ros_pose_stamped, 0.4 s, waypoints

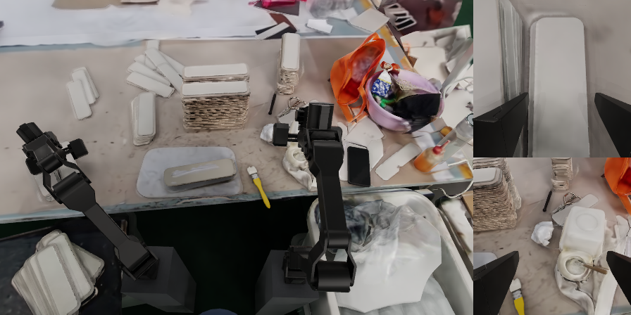R 353 -229 269, 76 1 -65, -1 -100 -3, 86. L 373 608 31, 41 27 -87, 53 -85 -1, 64. Camera -180 -38 947, 54 0 -84, 3 -100 2
right_pose: {position: {x: 0.3532, y: -0.2290, z: 0.2687}, orientation: {x: -0.908, y: 0.010, z: -0.419, w: 0.011}}
right_gripper: {position: 0.0860}
left_pose: {position: {x: 0.3729, y: 0.6079, z: 0.0309}, orientation: {x: -0.931, y: -0.266, z: -0.239, w: 0.075}}
left_gripper: {position: 0.0644}

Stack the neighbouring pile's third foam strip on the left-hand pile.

right_pose: {position: {x: 0.3533, y: -0.2291, z: 0.2688}, orientation: {x: -0.908, y: 0.009, z: -0.419, w: 0.010}}
left_pose: {position: {x: 0.3745, y: 0.6089, z: 0.0190}, orientation: {x: -0.931, y: -0.265, z: -0.240, w: 0.073}}
left_gripper: {position: 0.0662}
